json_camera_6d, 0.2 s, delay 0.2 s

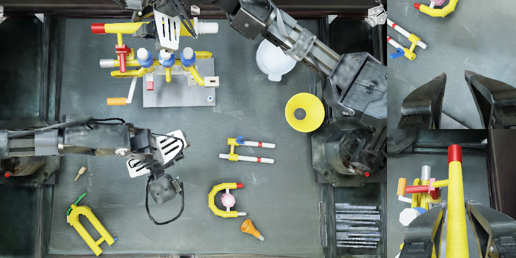R -121 -217 598, -75 8 66, -6 -100 5, 23. L -44 77 707, 40 30 87, -84 50 22, 25. Camera 857, 2 -8 -100
{"right": {"position": [-0.121, -0.217, 0.598], "rotation": [-0.657, -0.003, -0.753, -0.056, -0.997, 0.053], "gripper": 0.023}, "left": {"position": [-0.044, 0.077, 0.707], "rotation": [0.369, 0.814, -0.449, -0.839, 0.499, 0.217], "gripper": 0.025}}

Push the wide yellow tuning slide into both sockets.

{"right": {"position": [-0.123, -0.218, 0.598], "rotation": [-0.677, -0.001, -0.736, -0.056, -0.997, 0.054], "gripper": 0.000}, "left": {"position": [-0.005, 0.134, 0.727], "rotation": [0.442, 0.737, -0.511, -0.827, 0.556, 0.087], "gripper": 0.025}}
